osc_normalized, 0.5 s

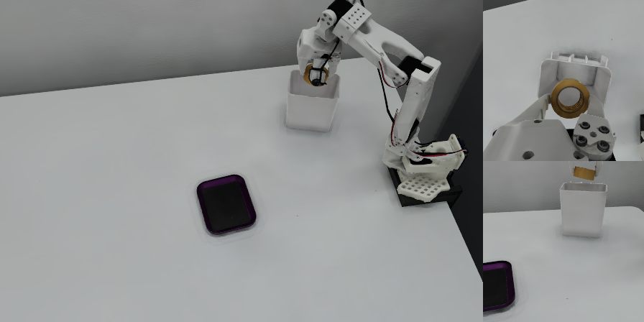R 147 -163 138, 12 -15 -98, -98 15 -15, 40. Camera 363 459 810, -8 -56 -83, -99 14 0

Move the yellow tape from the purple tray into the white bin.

[-0.024, -0.014, -0.131, 0.073, 0.050, -0.100, 0.56]
